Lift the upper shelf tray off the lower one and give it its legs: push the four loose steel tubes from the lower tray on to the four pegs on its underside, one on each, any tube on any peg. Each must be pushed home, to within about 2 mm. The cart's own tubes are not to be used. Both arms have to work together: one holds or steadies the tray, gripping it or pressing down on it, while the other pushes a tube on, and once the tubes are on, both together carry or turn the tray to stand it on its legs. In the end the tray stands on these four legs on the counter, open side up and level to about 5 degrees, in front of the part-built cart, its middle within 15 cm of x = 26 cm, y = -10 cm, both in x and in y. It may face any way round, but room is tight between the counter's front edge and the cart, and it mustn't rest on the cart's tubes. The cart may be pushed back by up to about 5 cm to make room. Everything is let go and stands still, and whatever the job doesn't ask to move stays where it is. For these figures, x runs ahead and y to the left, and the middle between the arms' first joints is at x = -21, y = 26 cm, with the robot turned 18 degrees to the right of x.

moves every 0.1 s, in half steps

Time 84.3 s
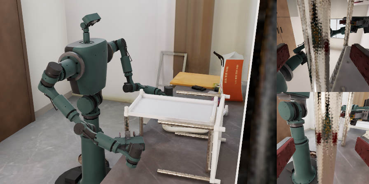C520 R486693620489501599599498511068e434669583 L504691681434499425575497434068e494685782

R491498476500508500500 L511498524501494502500
R483496453501516502500 L516498545503490501500
R479492437501520502500 L523494564503484501500
R477494430501522502500 L523496570501482502500
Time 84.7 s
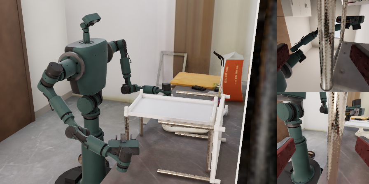C520 R482692610500500600600499500068e426670577 L508689691442499419581497442068e490691789

R477494430500522500500 L525498570501484502500
R479494442500518500500 L520498556503486501500
R484496455501514502500 L516498545503488501500
R490498472501510502500 L509500531501494502500
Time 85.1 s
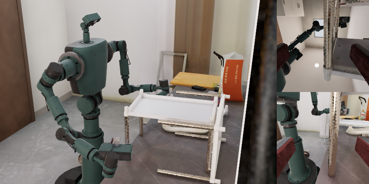C520 R478691598512500599599500488068e417670572 L512688702449499414586499449068e484695797

R493498481 L507502519501496502500
R497498491 L503500508
hold
hold
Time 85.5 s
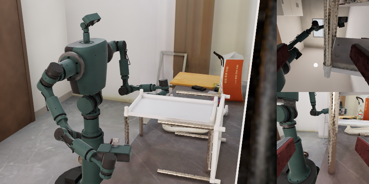C520 R478691597514500599599500486068e416670571 L513688704450499413587499450068e483695799

hold
hold
hold
hold
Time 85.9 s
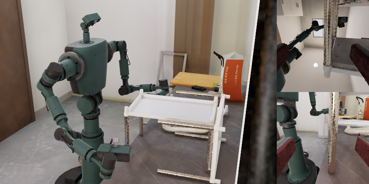C520 R478691597514500599599500486068e416670571 L513688704450499413587499450068e483695799

hold
hold
hold
hold
